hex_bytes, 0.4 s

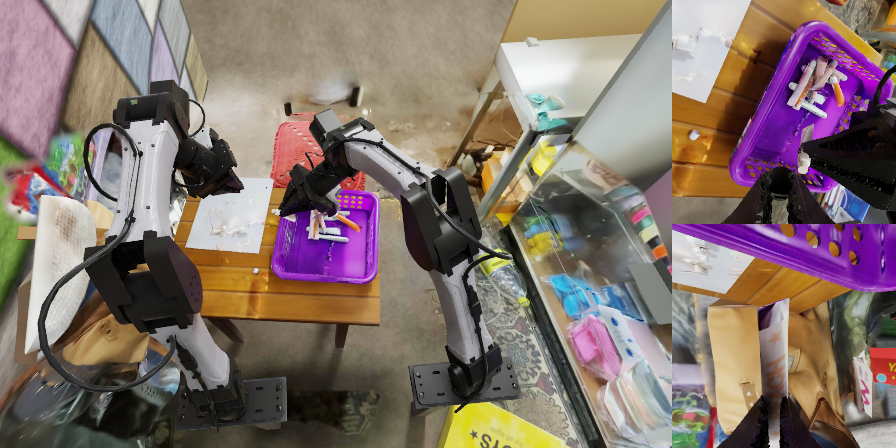R -119 713 443, -76 55 -34, 41 1 -91, 8. L -203 638 456, 39 90 18, 81 -43 39, 10. Camera 855, -1 87 50, 100 1 0

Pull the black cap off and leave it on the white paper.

7C88048007FC7AB801FB89FA6FCA099D87F880EF0B
